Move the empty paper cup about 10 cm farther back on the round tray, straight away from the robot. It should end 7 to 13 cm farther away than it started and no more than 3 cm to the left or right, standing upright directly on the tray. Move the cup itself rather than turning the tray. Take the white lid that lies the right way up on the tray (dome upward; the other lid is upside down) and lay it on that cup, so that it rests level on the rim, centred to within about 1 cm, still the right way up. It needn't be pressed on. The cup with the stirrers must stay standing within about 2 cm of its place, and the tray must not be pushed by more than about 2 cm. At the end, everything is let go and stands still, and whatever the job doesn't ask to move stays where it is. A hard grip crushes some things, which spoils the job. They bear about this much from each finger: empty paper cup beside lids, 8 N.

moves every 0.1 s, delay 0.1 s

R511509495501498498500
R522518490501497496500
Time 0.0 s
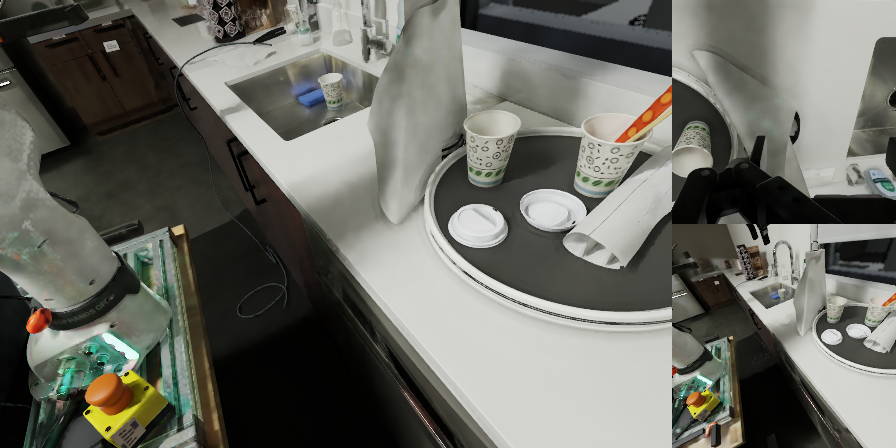C543 R479523397508595530446479582088e369466321

R532526485502495495500
R528523487501496496500
R530524486501495495500
R532524486501494494500
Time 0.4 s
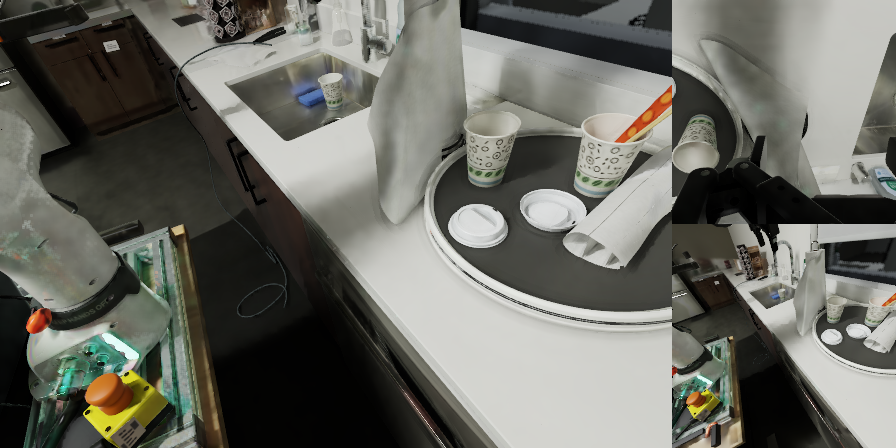C543 R487530394510594531443479580088e372465321

R535527484502493493500
R528521486501495494500
R529522487502495494500
R530523488502494494500
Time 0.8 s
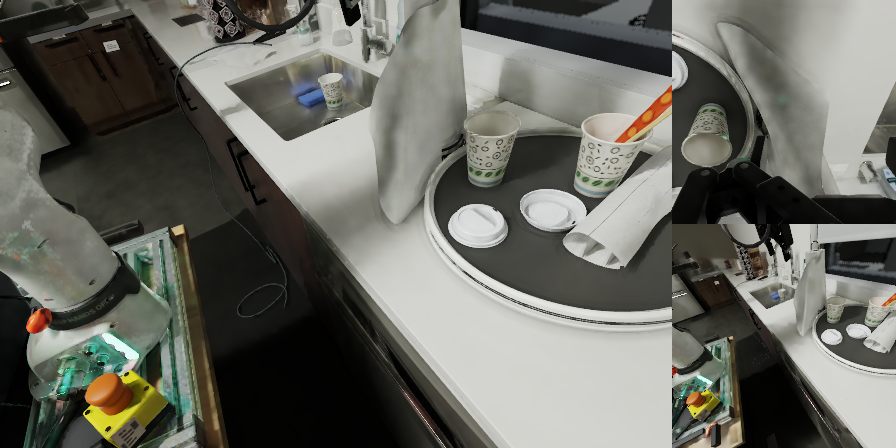C543 R496537389513594533438482577088e376464323

R534526486503493493500
R527520490503495495500
R528522491503495495500
R530522492503494494500
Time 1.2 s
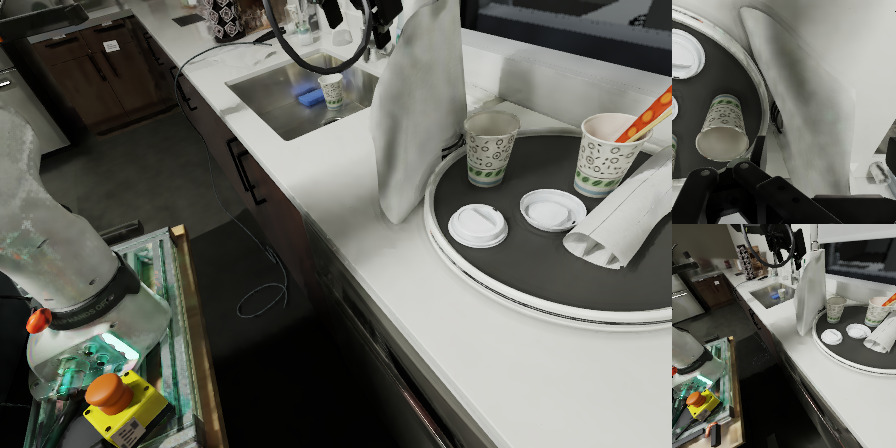C543 R504544385516593534434484574088e382463324

R535525490504493493500
R528520492503495495500
R529523492503495495500
R531524494503494494500
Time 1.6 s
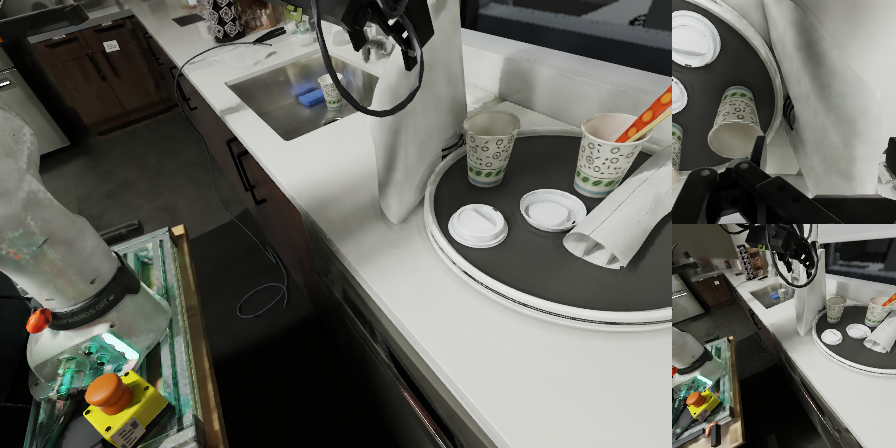C543 R512551381518591537430486570088e389463326

R536527493503493493500
R529521495502495494500
R531523496502495493500
R534524498503494492500
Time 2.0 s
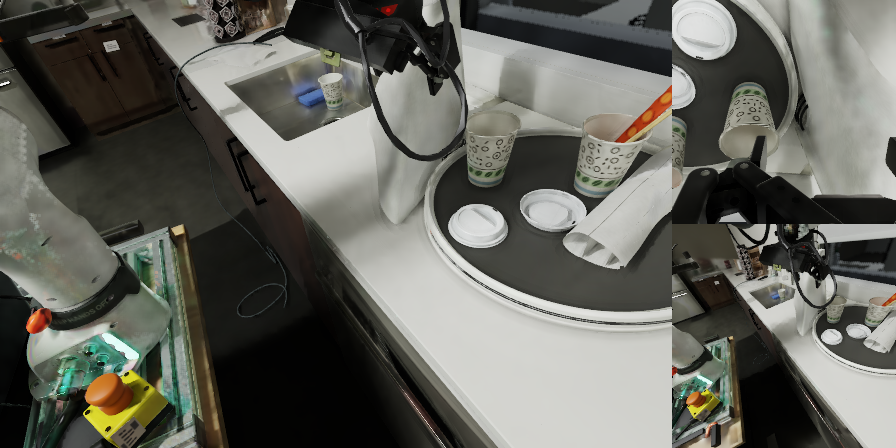C543 R519560379521589540426488566088e396462329

R538528497503492492500
R532522497502494493500
R534525497501494493500
R536527499501494492500
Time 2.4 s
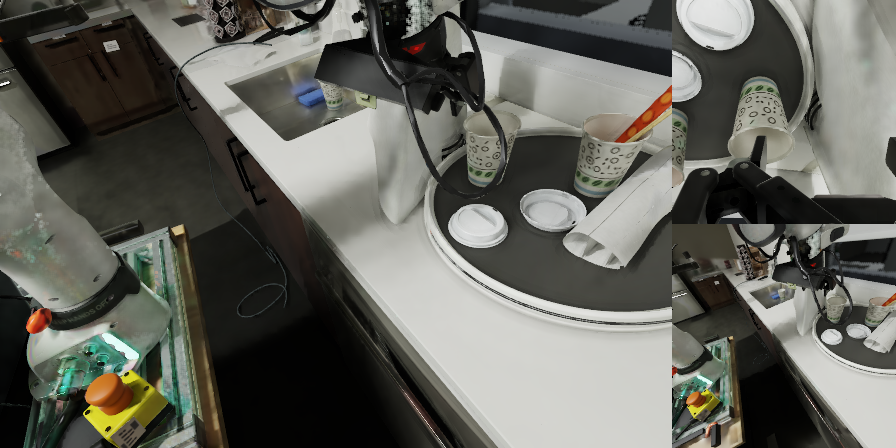C543 R526568377523587544421490561088e405463333

R538529499501493491500
R534525498501495492500
R532523498500495493500
R529518499500496493500
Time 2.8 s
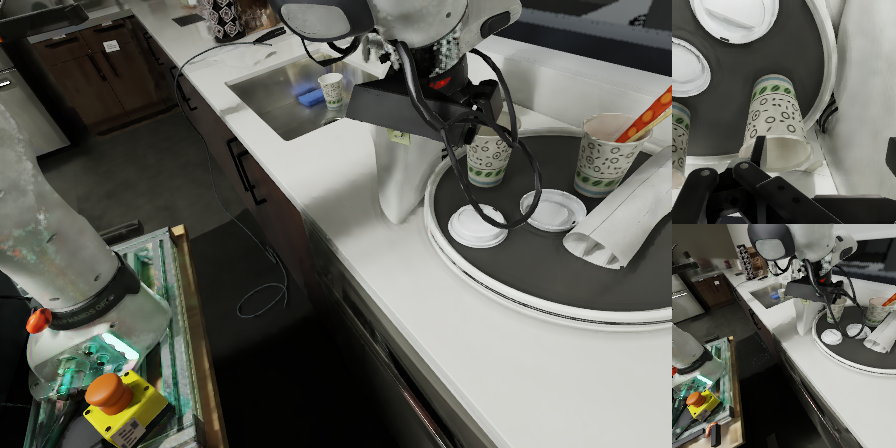C543 R532577377525584547418493556088e413465339

R527515499500496494500
R525512498500496494500
R522510497500497495500
R520508497501497495500
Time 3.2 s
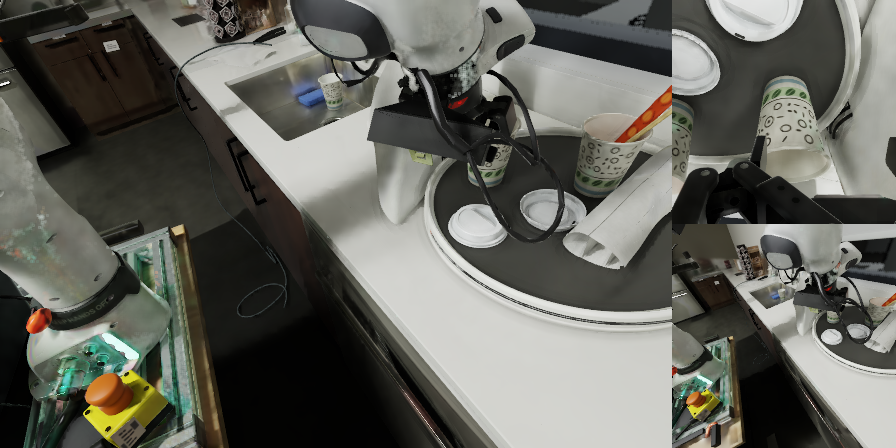C543 R537582377527583548416496553088e419467344

R517506497501498496500
R516505498501498496500
R515504499501498497500
R514504500502497497500
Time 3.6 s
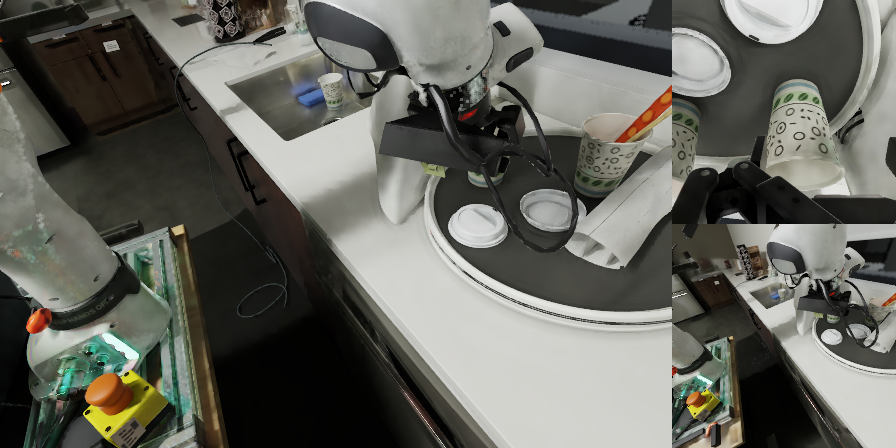C543 R540585376529583549415499552088e422469346

R512502500502498497500
R510500500502498498500
R509498501
R508496502
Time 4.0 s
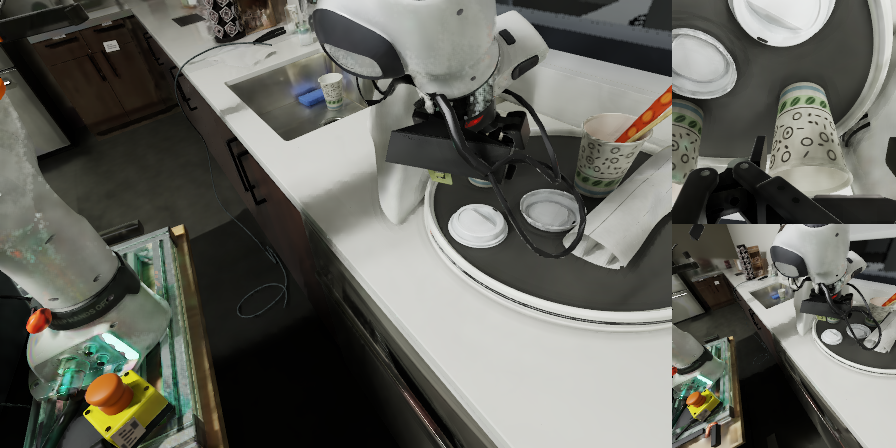C543 R541586376529582549414499552088e424470347

R507496502
R506496502
R505497501
R504498501
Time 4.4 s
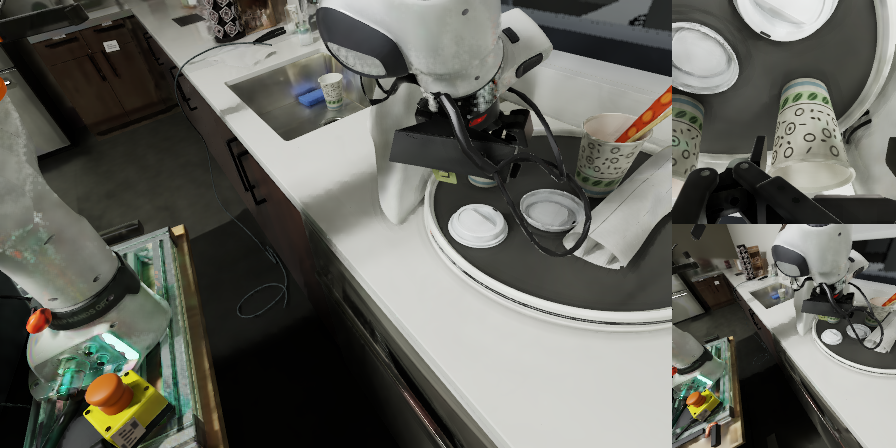C543 R542585376529581550414499551088e425470347

R502499501
hold
hold
hold
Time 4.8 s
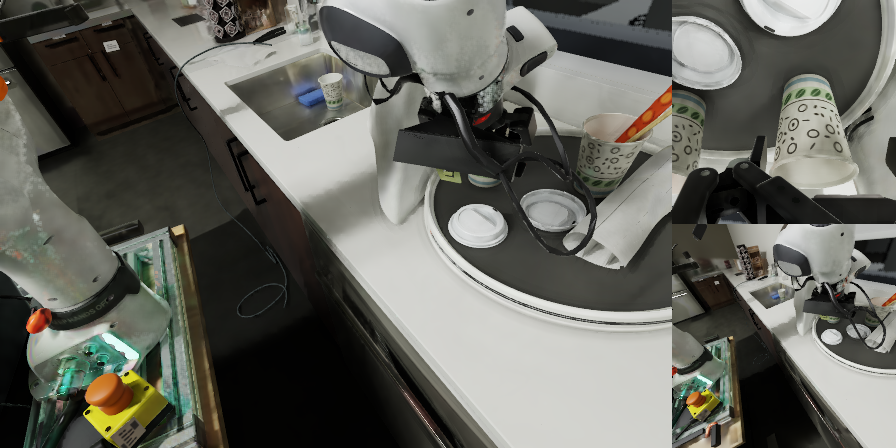C543 R543585377529581551414499550088e426471347

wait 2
R504511506506500496500
R508522512513500492500
R511533515516500490500
R513539515517500489500
R516536517513500491500
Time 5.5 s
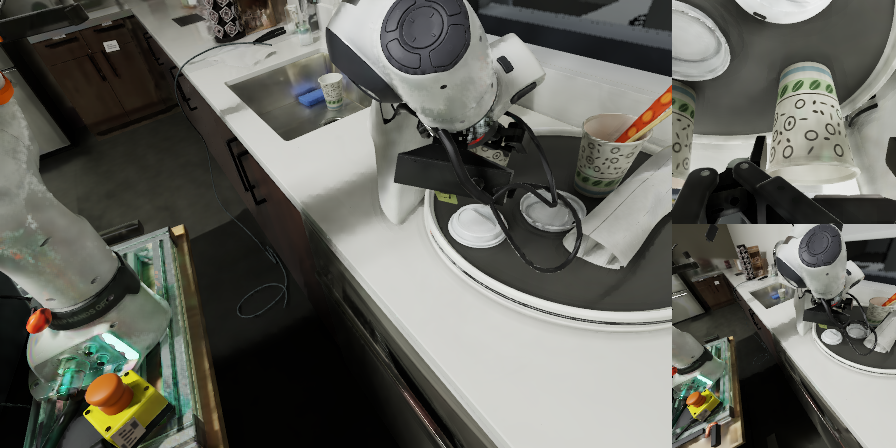C543 R545591382536569563414499551088e431474349

R518531520511500492500
R519523522506500495500
R518517524503499497500
R516511522
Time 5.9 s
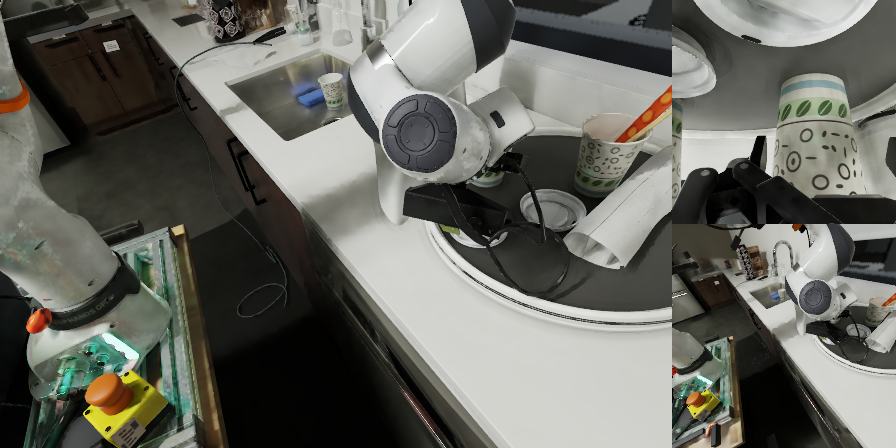C543 R549600388541559569414499551088e439479352

R514507519
R510505512
R507504507
R503503503499501500491
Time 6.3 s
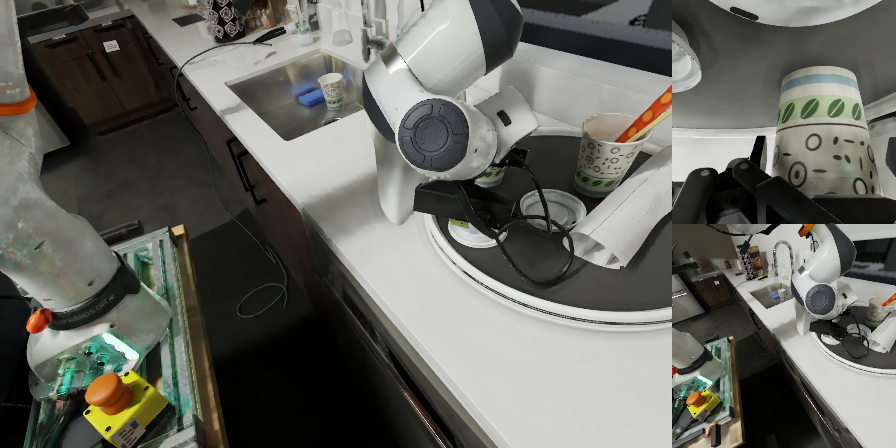C543 R553601393540558570413500550088e442482354

R501502501499501501491
R500502500499501501493
R499502500
R499502500
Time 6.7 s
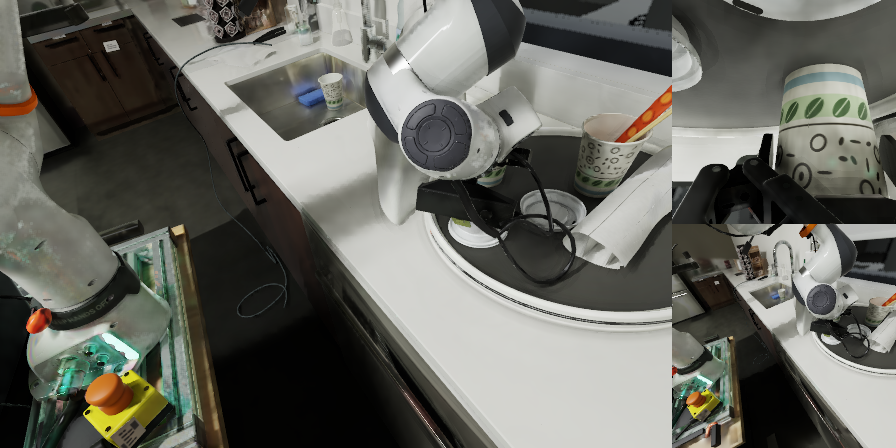C543 R553601393541558570413500550079e442483354

R499502500
R499502500
R499502500
R499502500
hold
R499493500
R499484499
R499475499
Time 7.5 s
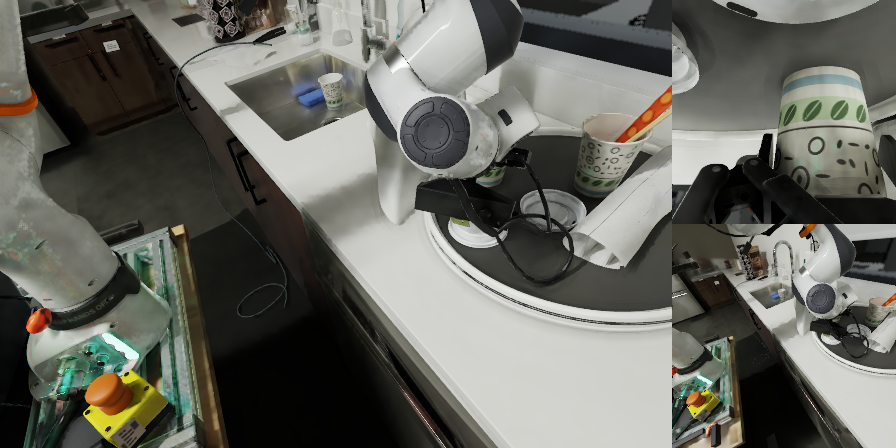C543 R554601394541559570414499551079e442482354

R498468498
R497462497
R495460497
R493470497
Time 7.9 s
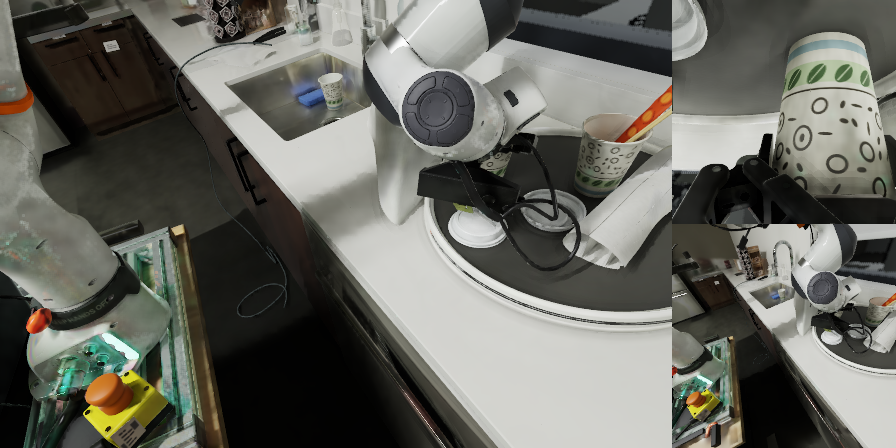C543 R555593394542559569414500552079e439480353

R491481497
R489492496
R488498495
R490499496
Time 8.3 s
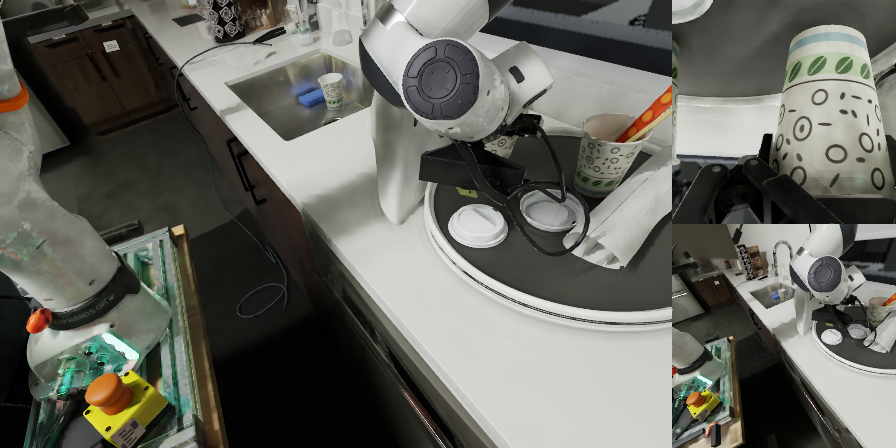C543 R555589394542559569414500552079e436478352

R493497498
R497496500
R499496501
R500498501
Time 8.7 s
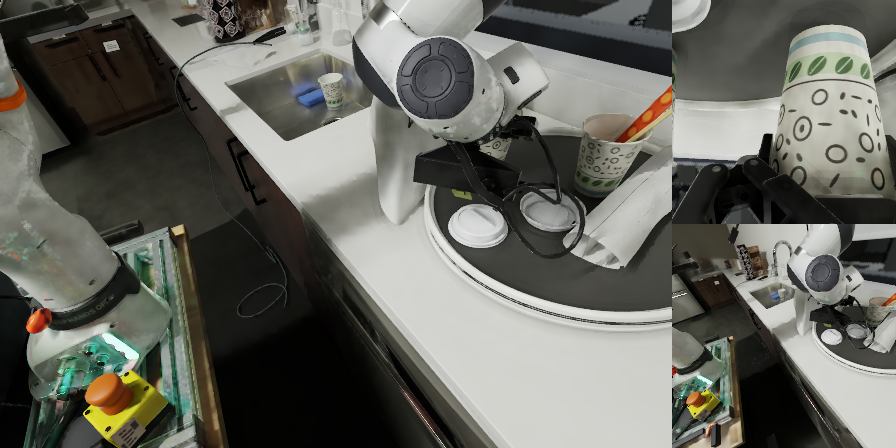C543 R553588393541559569414500551079e435477352

hold
hold
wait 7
R512501506500507500500
R524501510500514500500
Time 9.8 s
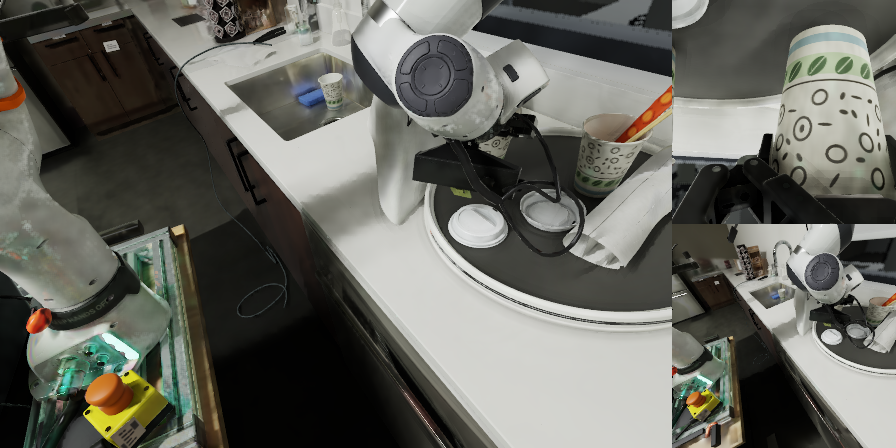C543 R553588393541559569414499551079e435477352

R535501515500521499500
R541502520499524499500
R543506521499524500500
R543508520499524500500
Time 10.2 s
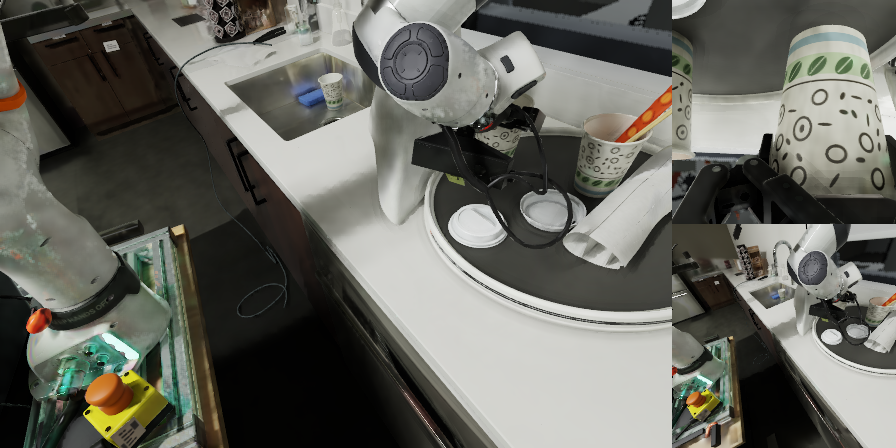C543 R561586397554559560426500567079e436479356

R543512517499520500500
R542515515499517500500
R538519511499513500500
R533522509499509500500
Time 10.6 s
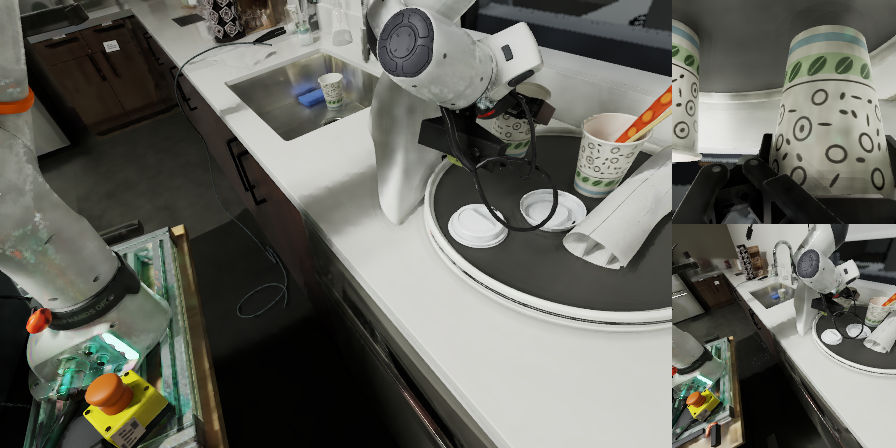C543 R570588403563559551437500578079e440484363

R526523506499507500500
R521522504500505500500
R515521502500505500500
R512519500500504500500
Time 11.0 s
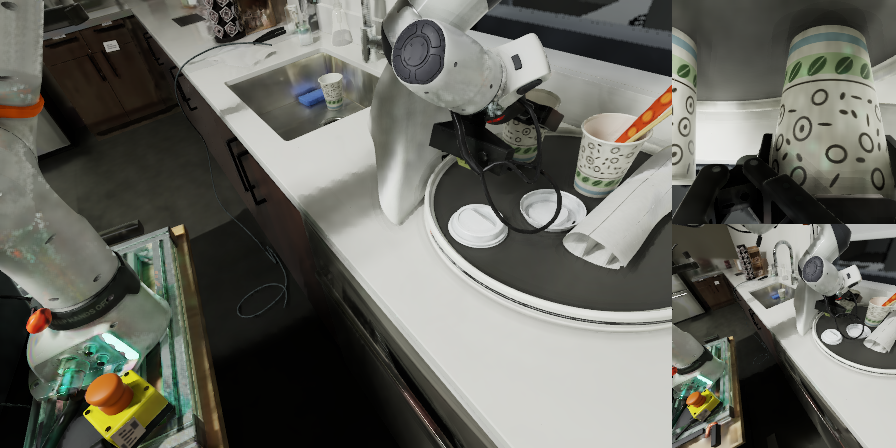C543 R575594405564559549439499580079e444490366

R510514499500504500500
R508510498499503499500
R506506497499503499509
R505504496499503499509
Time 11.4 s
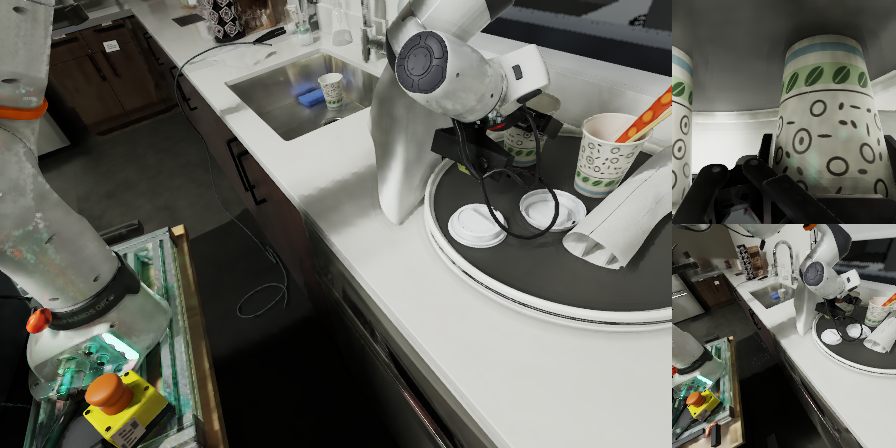C543 R575596405564560549440499580081e445492367

R492501487499502499507
R480499478
R478499478
R470497474497501503500
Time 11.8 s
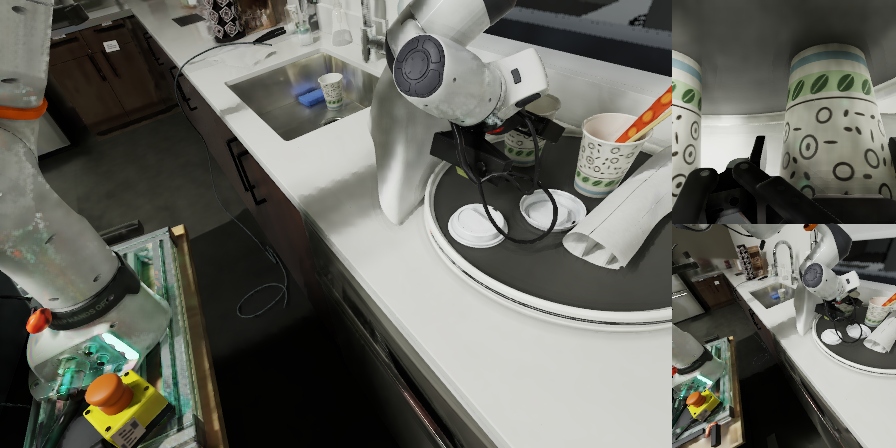C543 R574597401565560547441500581088e445490366

R464496472496501506500
R462499467492500511500
R461502463489500515500
R462505461487501519500
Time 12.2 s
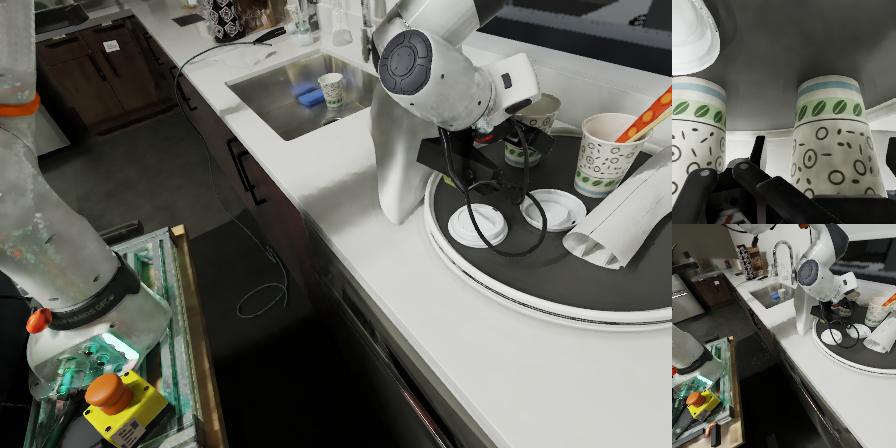C543 R566598392559569543441500581088e441485363

R464507462486501520500
R464509462486502521500
R465509460485503521500
R465510461485502522500
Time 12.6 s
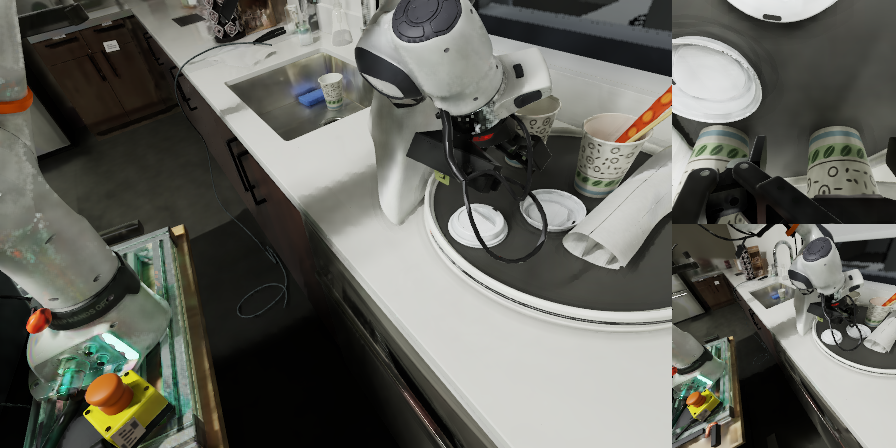C543 R558601380542586530440501580088e438482361

R465510462486502522500
R474505475491502515500
R478504477492502513500
R480504480492501513500
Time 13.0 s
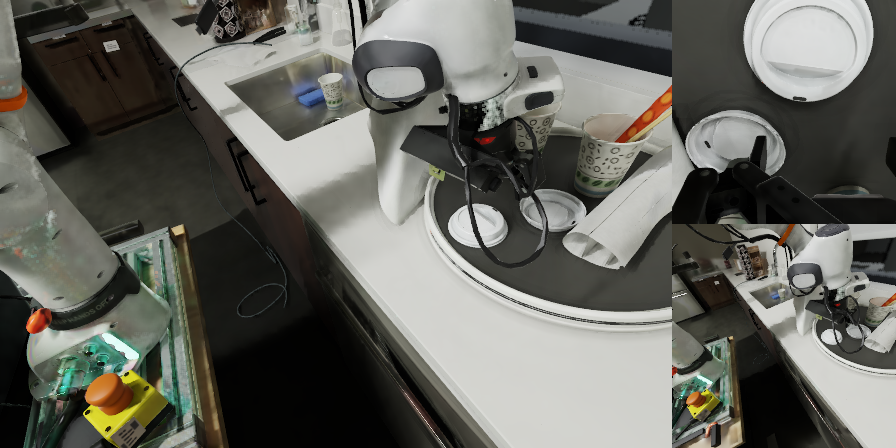C543 R550604370525595518441500581088e435480362

R481505480492501513500
R488503487494501509500
R493502490495501507500
R495502492495500506500
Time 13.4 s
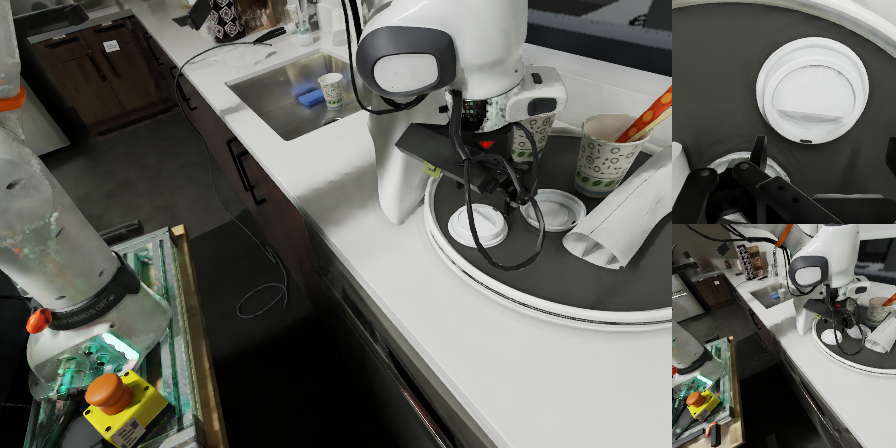C543 R544605364514599511442499581088e434480362

R497503492495500506500
R499503493495500505500
R501503493495500505500
R502503494495500505500
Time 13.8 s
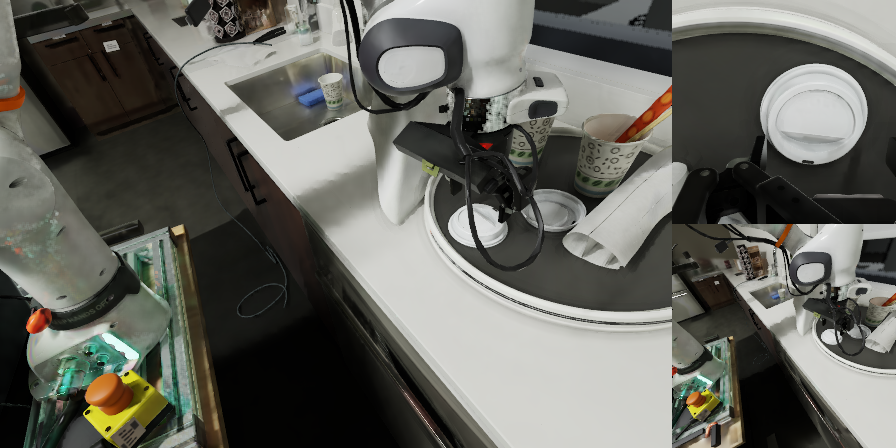C543 R541606361507600507442499581088e435480362

R502503494496500505500
R503503495496500504500
R504503497497500502500
R505502499
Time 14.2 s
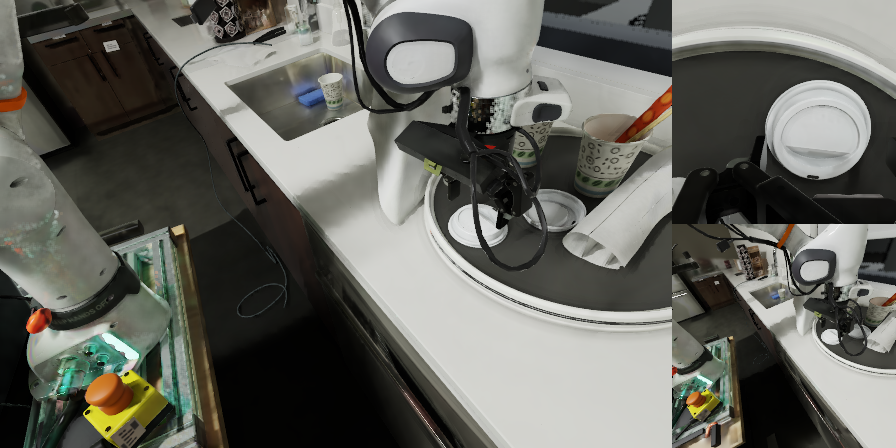C543 R539606359503600503442499581088e435481363

R506501501
R506500502
R506500503
R506500503
R505500502
